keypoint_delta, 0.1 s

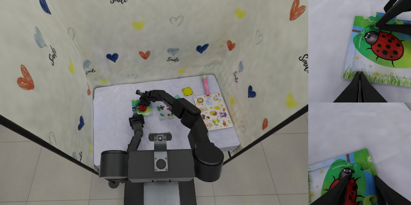R -130 1230 699, -67 73 15, 23 1 97, 42. L -157 1254 585, -15 68 72, 98 0 21, 3. Camera 1271, -2 87 49, 100 2 0

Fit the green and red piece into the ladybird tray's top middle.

R504510503503502502500501494 L499503500498504496506504498
